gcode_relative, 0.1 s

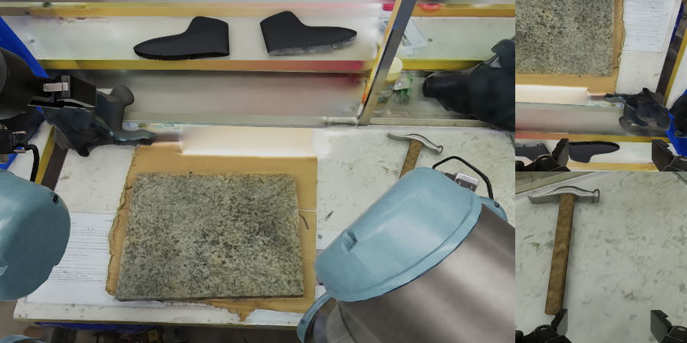R 370 -387 59, 40 -21 -89, -46 -89 0, 88. L 375 285 443, 51 -2 -86, 0 100 -2, 87. Camera 10 8 859, 52 -1 -85, -1 -100 0

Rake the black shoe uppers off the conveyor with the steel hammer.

T1 G91 G1 X4.5 Y2.1 Z-0.8 A0.7 B1.0 C0.0 S54.2
